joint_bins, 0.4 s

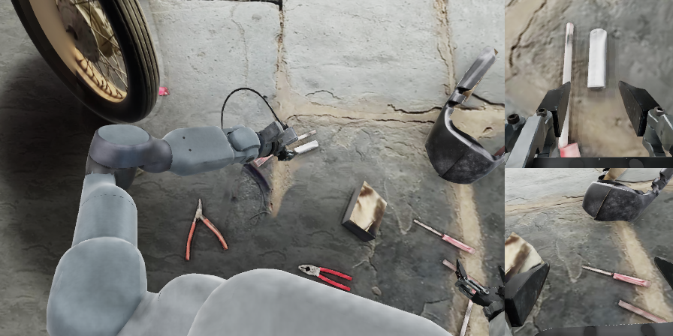R joints -118 55 62 106 37 -9 -24, 313 -464 274, 81 13 -58, 15 -99 -2, 101. L joints 14 -61 67 -61 -64 11 1, 545 56 67, 43 -44 -79, -72 -70 0, 49. Camera 102 53 1207, 28 9 -96, 31 -95 0

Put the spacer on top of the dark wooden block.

128 128 128 128 128 128 128 255 130 122 122 136 136 127 135 124
